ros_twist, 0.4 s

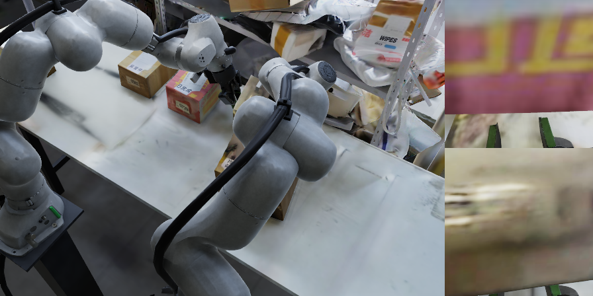R 684 -121 75, 8 50 -86, 97 17 18, 40. L 660 -7 81, 7 -37 -92, 98 20 0, 39. Camera -303 -552 1260, 51 32 -79, 54 -84 0

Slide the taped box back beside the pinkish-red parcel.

right_twist: {linear: {x: -0.041, y: 0.014, z: -0.001}, angular: {x: 0.01, y: -0.01, z: -0.19}}
right_gripper: {position: 0.040}
left_twist: {linear: {x: -0.023, y: 0.016, z: -0.001}, angular: {x: 0.01, y: 0.00, z: -0.18}}
left_gripper: {position: 0.039}
